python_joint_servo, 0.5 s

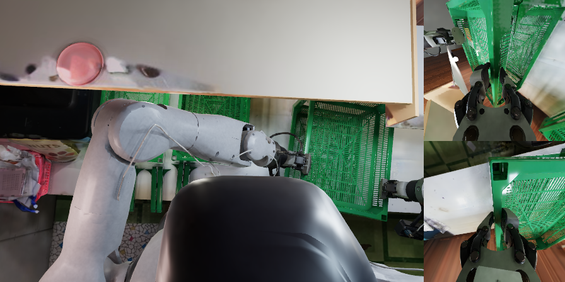R joints -93 52 42 -118 -137 12 -27, 201 -488 233, 1 11 -99, 15 98 11, 15. L joints 159 100 -138 -90 81 10 5, 265 -246 239, -11 -80 -58, 9 58 -81, 18. Camera 181 28 1072, 17 1 -99, 5 -100 0
right.servo_j([-1.617, 0.903, 0.733, -2.057, -2.383, 0.217, -0.467])
right.gripper.move(0.015)
left.servo_j([2.781, 1.753, -2.407, -1.572, 1.409, 0.168, 0.088])
left.gripper.move(0.018)

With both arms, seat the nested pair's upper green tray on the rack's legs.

right.servo_j([-1.635, 0.883, 0.742, -2.051, -2.390, 0.203, -0.452])
right.gripper.move(0.000)
left.servo_j([2.799, 1.762, -2.397, -1.558, 1.416, 0.174, 0.086])
left.gripper.move(0.000)
